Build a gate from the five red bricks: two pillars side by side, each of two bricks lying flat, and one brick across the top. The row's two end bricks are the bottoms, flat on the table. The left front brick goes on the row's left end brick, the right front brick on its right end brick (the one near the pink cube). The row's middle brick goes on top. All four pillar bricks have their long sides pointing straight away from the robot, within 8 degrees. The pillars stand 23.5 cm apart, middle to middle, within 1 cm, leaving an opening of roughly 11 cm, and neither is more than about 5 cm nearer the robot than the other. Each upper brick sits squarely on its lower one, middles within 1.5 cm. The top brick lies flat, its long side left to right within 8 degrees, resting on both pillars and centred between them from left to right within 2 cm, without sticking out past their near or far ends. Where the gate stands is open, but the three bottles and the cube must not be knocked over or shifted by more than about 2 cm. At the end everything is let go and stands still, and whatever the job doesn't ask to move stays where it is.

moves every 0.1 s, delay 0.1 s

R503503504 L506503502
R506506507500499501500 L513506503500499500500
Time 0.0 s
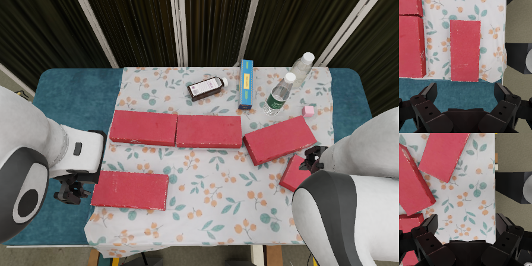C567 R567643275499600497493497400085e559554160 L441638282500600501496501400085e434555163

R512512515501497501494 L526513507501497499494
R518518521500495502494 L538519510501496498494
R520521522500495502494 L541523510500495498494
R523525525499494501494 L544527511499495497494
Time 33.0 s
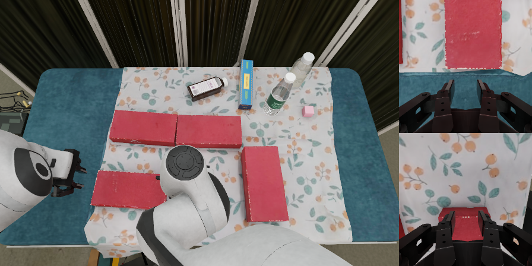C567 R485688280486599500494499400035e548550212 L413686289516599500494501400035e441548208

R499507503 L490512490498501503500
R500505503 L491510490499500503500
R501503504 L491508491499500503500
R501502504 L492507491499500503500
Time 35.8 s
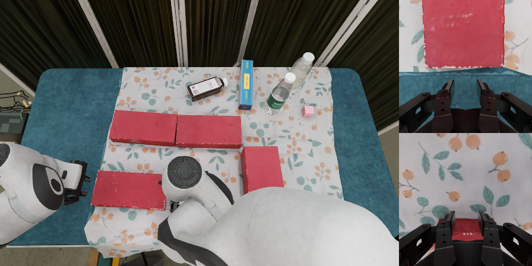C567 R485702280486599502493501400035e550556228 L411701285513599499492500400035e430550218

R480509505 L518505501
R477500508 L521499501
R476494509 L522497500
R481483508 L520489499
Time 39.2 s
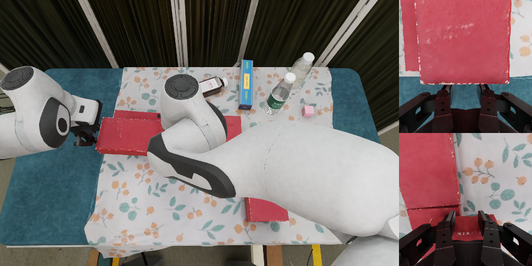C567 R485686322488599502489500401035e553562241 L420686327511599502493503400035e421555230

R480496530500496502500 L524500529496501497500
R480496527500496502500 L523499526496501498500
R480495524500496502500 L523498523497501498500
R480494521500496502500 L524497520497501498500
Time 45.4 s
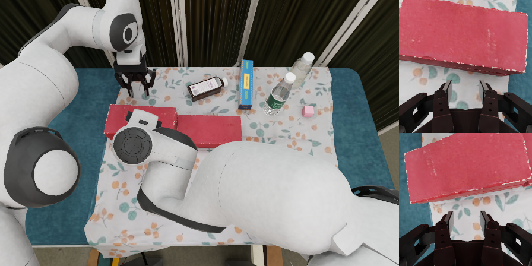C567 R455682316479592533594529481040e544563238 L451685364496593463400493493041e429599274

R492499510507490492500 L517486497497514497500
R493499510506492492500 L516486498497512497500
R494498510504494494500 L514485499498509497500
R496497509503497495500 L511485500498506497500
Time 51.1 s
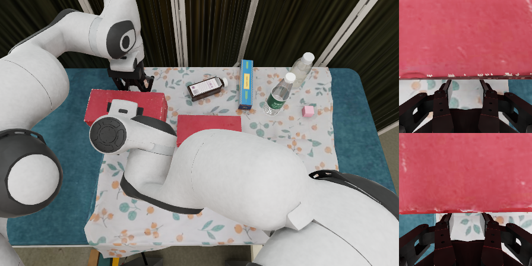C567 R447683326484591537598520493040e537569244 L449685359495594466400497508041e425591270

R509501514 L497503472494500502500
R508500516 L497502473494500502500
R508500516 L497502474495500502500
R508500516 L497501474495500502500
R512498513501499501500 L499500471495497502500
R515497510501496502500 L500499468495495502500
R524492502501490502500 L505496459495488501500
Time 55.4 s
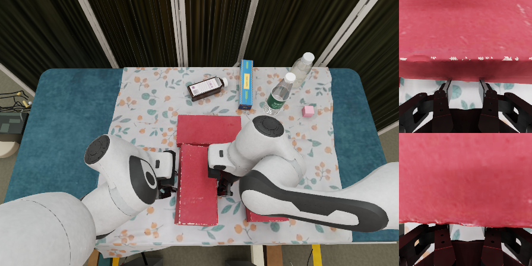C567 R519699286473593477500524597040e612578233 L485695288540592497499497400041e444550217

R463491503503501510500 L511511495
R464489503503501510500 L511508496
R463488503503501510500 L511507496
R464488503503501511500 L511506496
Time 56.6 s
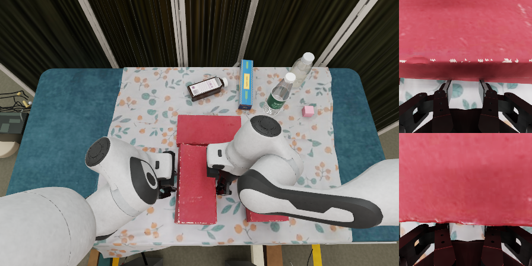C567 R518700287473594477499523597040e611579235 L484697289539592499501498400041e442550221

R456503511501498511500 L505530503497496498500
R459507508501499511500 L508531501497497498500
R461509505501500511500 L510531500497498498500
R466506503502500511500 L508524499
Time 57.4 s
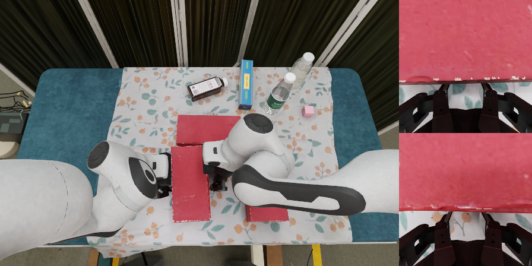C567 R516705290473593476496524597040e609583241 L481707290541591498504496400041e436555234

R512482501502501508500 L479479494
R513462501502502507500 L475460493
R511443500502502506500 L471444491502499504500
R509430504503502504500 L470433493502499506500
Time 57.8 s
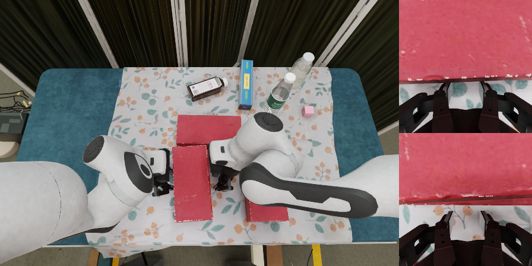C567 R519702290469592475495524597040e614584237 L482701291546589496503494400041e437553228

R509426508504501503500 L470430494502498509500
R514441519505501500500 L471445502500497511500
R520458528506501497500e500487479 L471462511499498514500
R522473531506501497500e496489489 L473481513498498513500
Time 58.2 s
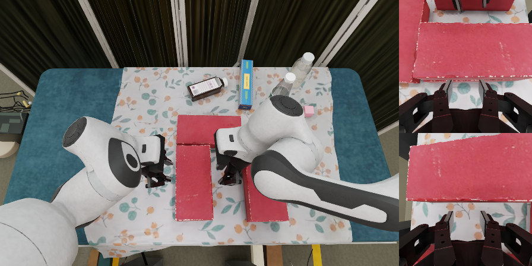C567 R522683293468592477495522597040e618580226 L481681295544590498501497400041e447548208

R525484538506502495500 L477496521496498511500
R529490542507502493500 L479507526495498510500
R532494547508502491500 L483512532495499510500
R527496540507501491500 L487515526495499507500
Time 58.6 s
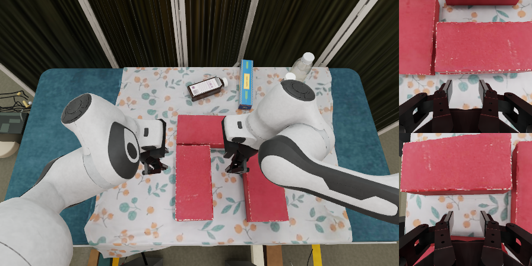C567 R527679301469593481496519598040e617579226 L478674302535594498501497400041e447548207

R527501542507501490500 L490519530495499506500
R528504544508501489500 L490523533496499507500
R532507549509501489500 L491525538496499508500
R527505541508501490500 L493522530497498506500
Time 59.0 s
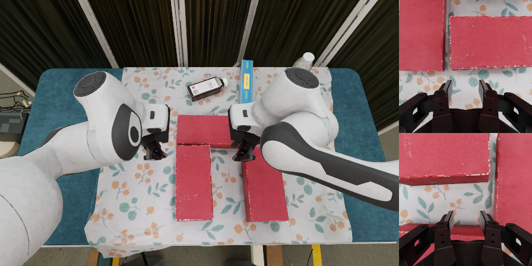C567 R534680311475595484498516599040e614578228 L477675311529596494499494400041e441550218

R528507542508501491500 L494526531497498505495
R528510543509501490500 L492529532498499506495
R530512546509501490500 L492531534498500508495
R525510541509501491500 L495528528498500507500
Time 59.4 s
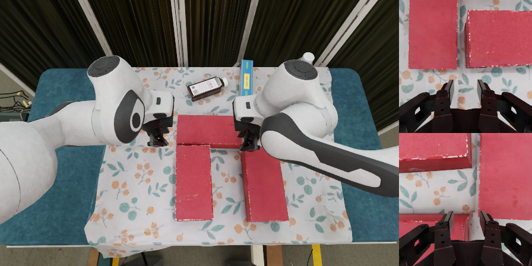C567 R540683320481597488499512599040e611578233 L477679322524597492499492400036e433554231

R522508538509501492494 L497527525498500506500
R520506535508501493494 L496524520498500506500
R519505532508501494494 L493521517498499507500
R518504530508501494500 L492518515498499507500
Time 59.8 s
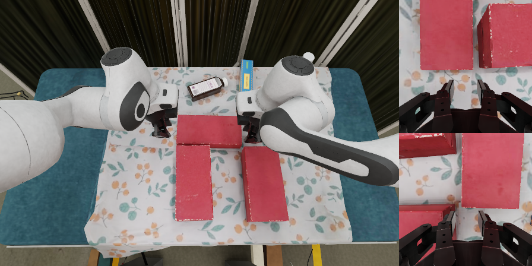C567 R545687327486599491500509600035e609579237 L478684330522597491498491400035e430560241

R515503527507501495500 L492516512498499507500
R513502524507501496500 L492515509498500506500
R511501522507501496500 L492514507499500506500
R510500521507501497500 L491514506499499506500
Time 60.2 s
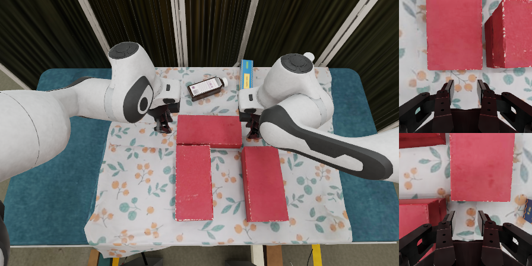C567 R548689332490599493501507600034e608580239 L479686334519597489497489401035e430563246

R510500521506501497500 L491514506499499506500
R510501521506501497500 L491513505499499506500
R509500519506501497500 L491512504499499506500
R507499516505501498500 L491511502500499505500
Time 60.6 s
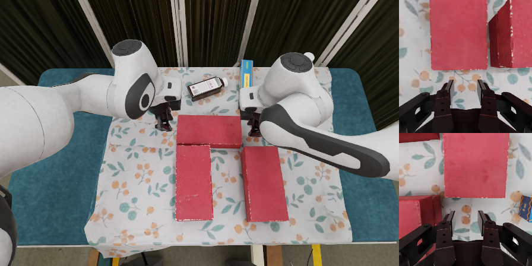C567 R550690334491599495501505600034e607580240 L479688337518598488497489401035e430565249

R505498514505501498500 L491509500500499505500
R505498513505501499500 L491509498500499505500
R505498513505501499500 L490508497500499505500
R505498513505501499500 L490508497500499505500
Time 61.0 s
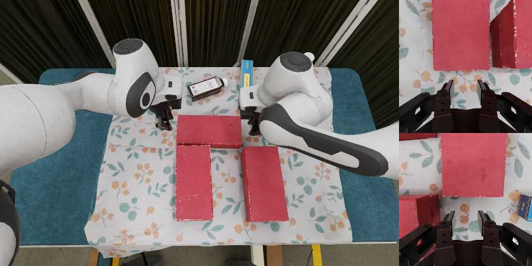C567 R550690335492600495501505600034e607581241 L479688338518598488497488401035e430566250

R505498513505501499500 L490508497500499505500
R505498512505501499500 L490508497500499505500
R505498512505501499500 L490508497500499505500
R503498510504502499500 L492507497500500504500
R503499508503502499500 L495506497
R502499508503502499500 L498503497
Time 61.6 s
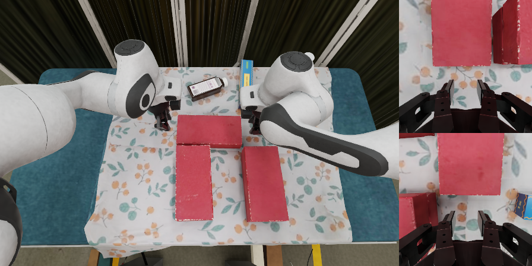C567 R551690336492600497500503600034e607581241 L477690338515598488498488401035e430566250

R502499508503502499500 L499502497
R502499508503502499500 L499501498
R502499508503502499500 L499501498
R502499508503502499500 L498501498
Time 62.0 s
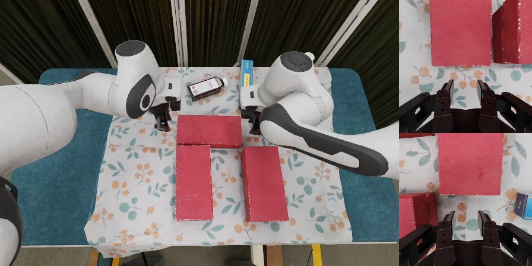C567 R551690336493600497500503600034e607581241 L477690337515598488498488401035e430566251

R501499506503502500500 L498501498
R500500504 L498500498
L499500498
L499500498
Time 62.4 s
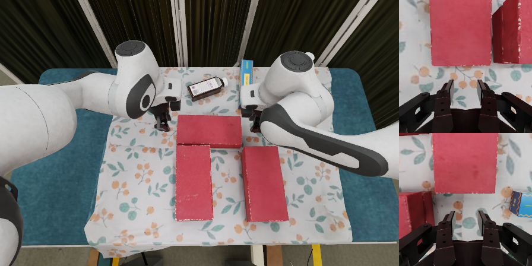C567 R552690338493600499501501600034e607581241 L477690338515598488498488401035e430566251

L499500498
L499500498
L498500498
L498500498
L499500498
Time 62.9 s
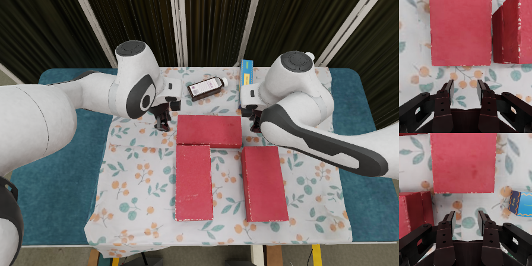C567 R552690338494600500502500600034e607581241 L477690337514598488498488401035e430566251

L499500498
R499504499 L499504498
R499507499 L499507498
R498516499 L500516498
R497524499 L501524498
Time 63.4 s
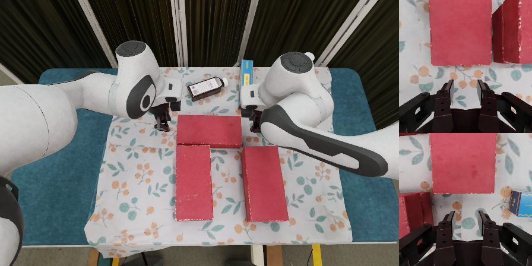C567 R552691338493600500502500600034e607582241 L477691337514598488498488401035e430567251

R495531498 L503532499
R493535498 L504537500
R491532498 L506535501
R491527499 L508530501
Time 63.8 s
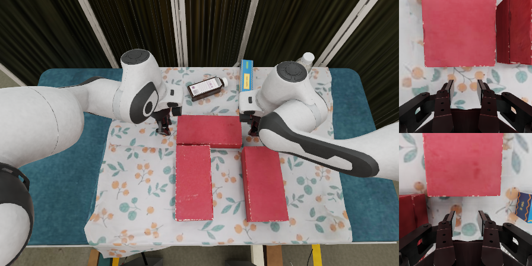C567 R551699338493600500502500600034e608585244 L477699336513598487498487401035e430570254

R488517501 L512520502
R486510502 L515512504
R482503503 L519504506
R480499504 L521499507
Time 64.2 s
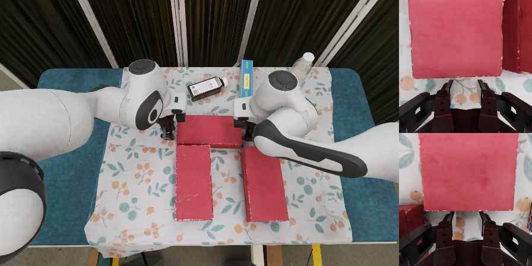C567 R547706336492600499502501600034e608589247 L480706335513598486498486401035e431573258

R481492505 L520492508
R479485503e483489505 L522486507
R478470503e483481500 L523470507
R478455502 L524456507
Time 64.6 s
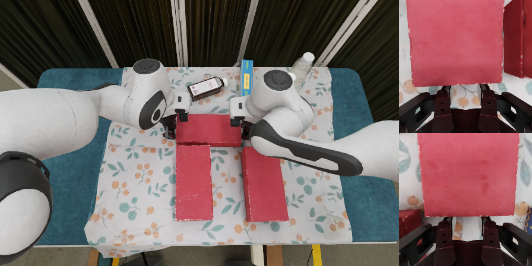C567 R546706338493600501502500600034e606588248 L481705336512598487498487401035e432573258

R478437502 L523437506501499498500
R479423502 L524423505501498497500
R480415500 L525414503501498496500
R481436497498498502500 L526433498501498494500
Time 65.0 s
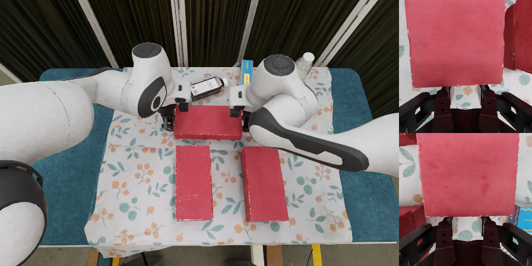C567 R545692341495600501504499600034e604583246 L480692340508599488497488401035e433570254

R481438496498497503500 L526434496500498493500
R480460493497497503500 L526457494499499493500
R479474491497497504500e489486494 L525473493499499492500
R479486491497497504500 L525485494499499492500
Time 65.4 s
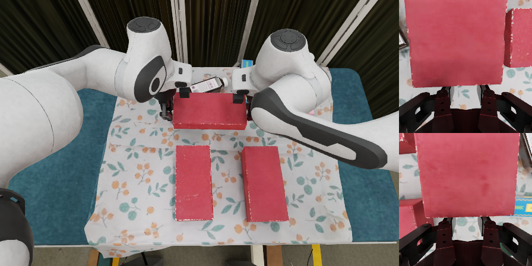C567 R546676343497600502504498600034e602576241 L481676342507599489499489401035e435564248

R480491490497497505500 L525491493499499491500
R479493490497497505500 L525492493499499491500
R480493490497497504500 L525492493499499492500
R479493490497497504500 L525492493499500492500
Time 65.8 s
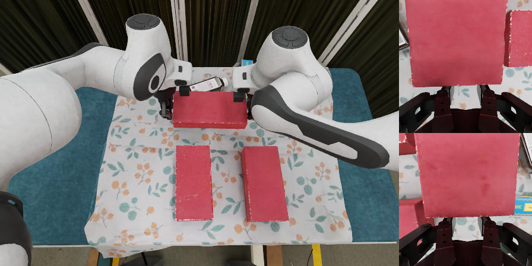C567 R546675343497600502504498600034e602576240 L481675342507599489499489401035e435563247

R479493490497497504500 L525492493499500492500
R481491484497497504500 L527491487499500492500
R483489479497497505500 L528489481499500492500
R486487464497497505500 L531487467499499492500
R489485451497497505500 L533485453499499492500
R487486452498497505500 L531484455500499493500
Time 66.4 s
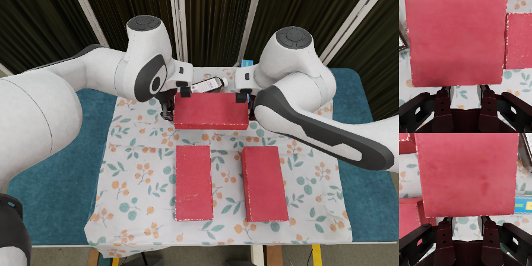C567 R547674341496600501504499600034e603575238 L482675339508599488499488401035e435562246

R487489447498496505500 L531484450501499494500
R487492444498496505500 L531486449502499494500
R487495441498496505500 L531488446502499494500
R488497438498496505500 L531491443503499494500
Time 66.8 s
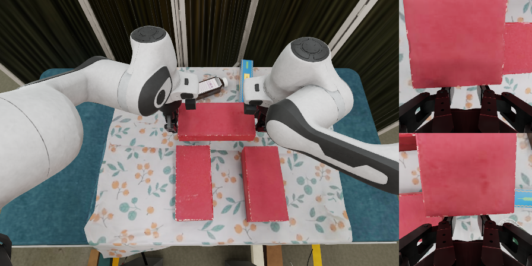C567 R551671330494600501503499600034e607571228 L486673327508599486499486401035e438557238

R489500437498497505500 L531492442503499494500
R488502437498497506500 L530494443503499494500
R488504438498497506500 L529495444503498494500
R488506438498496506500 L529496445503498495500
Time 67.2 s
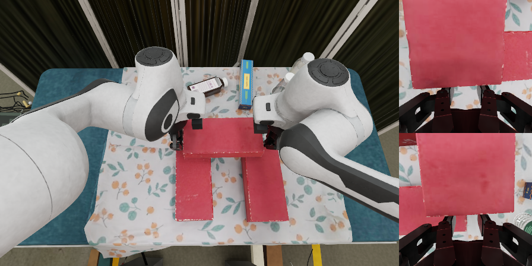C567 R555670316494600501503499600034e611568215 L490672313509599485500485401035e441552227

R487507442498496507500 L528497449504499495500
R484506453498496507500 L524497461504499496500
R482506458499496508500 L523496467504499496500
R481504463499496508500 L521496471504499495500
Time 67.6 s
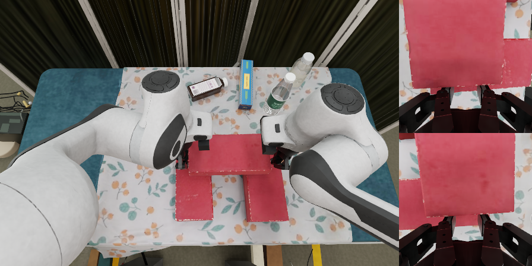C567 R559671303494600500503500600034e613566203 L494673300509599485501485401035e445550217

R481504466499496507500 L521497474504499495500
R481503468499496507500 L521498476504499495500
R480503470499496507500 L520497479503499495500
R479503472499495507500 L519497481503499495500
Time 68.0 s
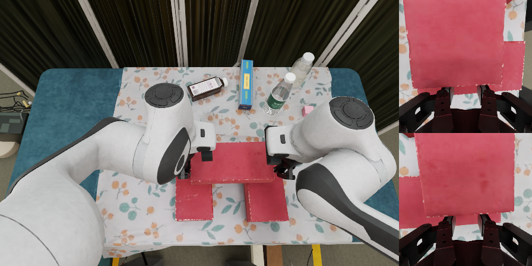C567 R561672298492600501503500600034e615567197 L496673294509599486501486401035e447549211

R479503474499495506500 L519497483503500495500
R479503474498495506500 L519497484503500495500
R479503475498496506500 L519497484503500495500
R480503475498496506500 L520497485503500495500
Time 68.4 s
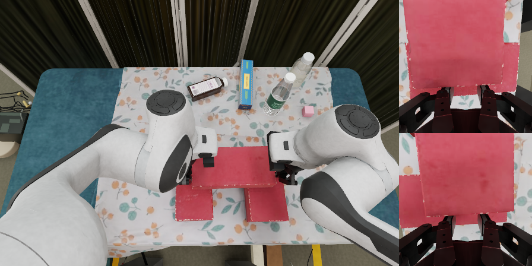C567 R561672295491600501503499600034e616569193 L496673291508599486502485401035e448548208

R479502478498496505500 L519496487504500495500
R479502480498496505500 L519496490504500495500
R478501482498496505500 L518496492503500495500
R477501483498496505500 L517496493503500495500
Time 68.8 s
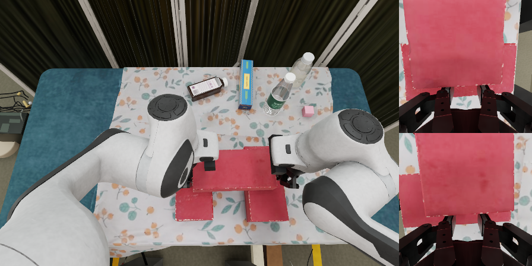C567 R562673293490600501503499600034e617569191 L497673289508599486502486401035e448548206

R478501483498496505500 L518497493503500494500
R478502483498496505500 L518497493503500494500
R478502483498496505500 L518497493503500494500
R477502483498496505500 L517496493503500495500
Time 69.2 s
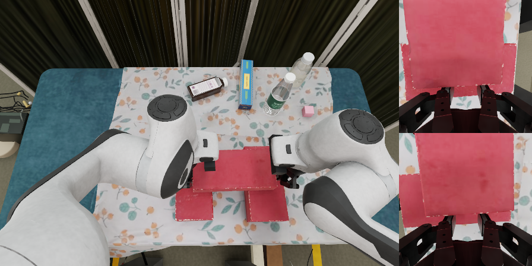C567 R562672293490600501503499600034e617569191 L497673289508599486502486401035e448548206

R477502483498496505500 L517496493503500495500
R477502483498496505500 L517496493503500495500
R477505481498496505500 L517499492503500495500
R477509479498496505500 L517502490503500495500
R477516475498497505500 L516509487503501495500
R476523472498497505500 L516515485503501495500
R476528471498498505500 L516519485503501494500
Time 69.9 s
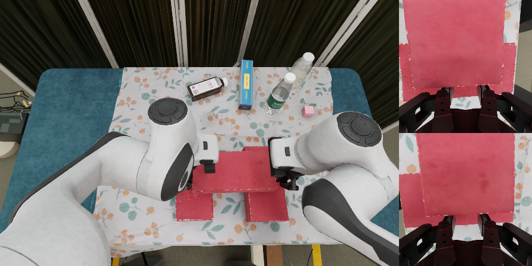C567 R562674292491600501501499600034e617570190 L497675288508599487501486401035e448548206

R476530472498499505500 L516522486502501494500
R479525476498500505500 L515518489502501494500
R483520481498500504500 L514515492501501494500
R491512486498500504500 L510509495501500494500
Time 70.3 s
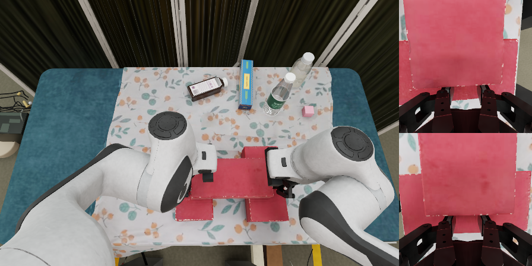C567 R560680288489599501500499600034e618570190 L496680284507599488500488401035e448548206

R498508490498500503500 L505506496500499494500
R507501492498499502500 L498501496500499494500
R515496494498498502500e508510485 L489497496501499494500
R520483495498497502500e510513476 L482483496501499495500
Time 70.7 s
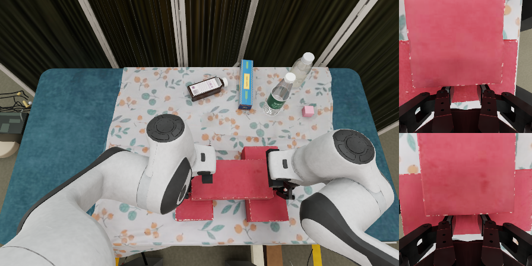C567 R561681287488599501502499600034e618571189 L496681284510599487501487401035e448548206

R524470495498496502500 L475471495501499497500
R524453494497496502518 L472452494502499498517
R521441491497497502518 L473437493503499499517
R520435490497497503540 L475426492504500498540
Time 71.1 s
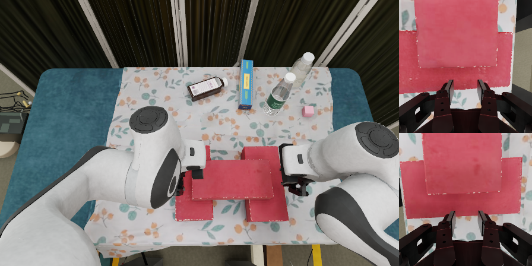C567 R569672289488599502501498600040e620574183 L490675284511598485502485401043e448548200

R519433489497497503539 L476422491504500498536
R512455488496496503533 L484444490503500497531
R505476488495496503524 L492468491503501497519
R497495487495495503512 L498489492502501496506
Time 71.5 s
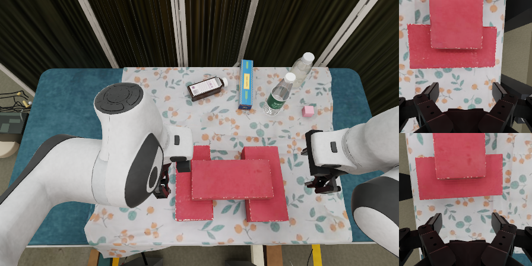C567 R575653290488599504503496600079e621578174 L483654284510599488503488401082e449549184

R493504487494495502500 L502501492500501496500
R492506487494495502500 L502505493499501496500
R492505487494495502500 L502505493499501496500
R492505487494495502500 L502504493500501496500
R492505487494496502500 L502504494500501496500
R492505487494496502500 L502504494500501496500
R492505487494496502500 L502504494500501496500
R493505487494496502500 L502504494500501496500
R493505487494496502500 L502504494500501496500
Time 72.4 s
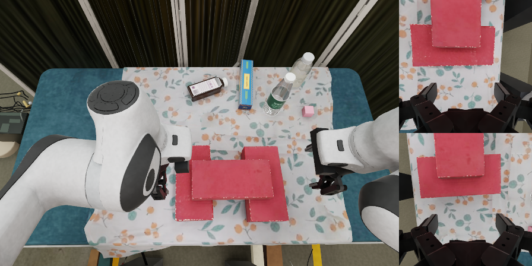C567 R576652289487599504502496600085e622578173 L483652284510599489503489401085e449550181

R494505490496496501500 L501504494500501496500
R495504492496496501500 L500502496
R495504492496496501500 L498500498
R495504492496497501500 L499498500
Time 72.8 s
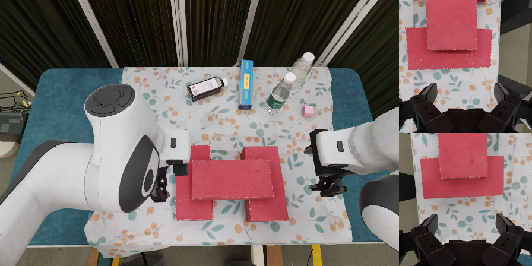C567 R576652288487599503501498600085e622578173 L483654282513598487501487401085e449550181

R495504492496497501500 L499498500
R495504493497497500500 L499498500
R495504493497497500500 L499498500
R495504493497497500500 L499498500
R495504493497497500500 L499498500
R495504493497497500500 L499498500
R495504493497497500500 L499498500
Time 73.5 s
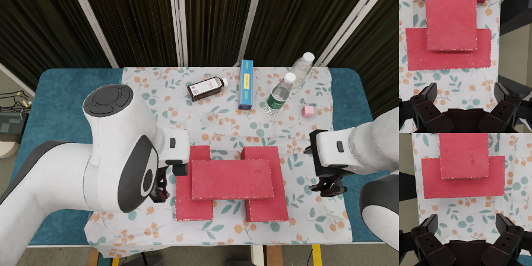C567 R575652288486599502501498600085e622578173 L483654282513598487501487401085e449550180

R497503495497498500500
R498502497
R500502499
hold
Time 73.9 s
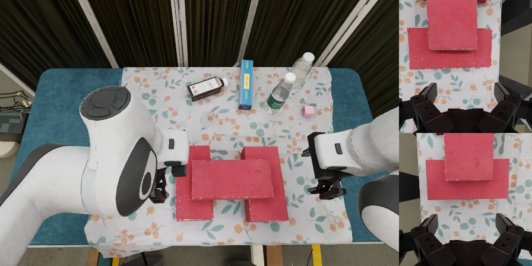C567 R574653287485599500499500600085e622578173 L483653282513598489501489401085e449550179

hold
hold
hold
hold
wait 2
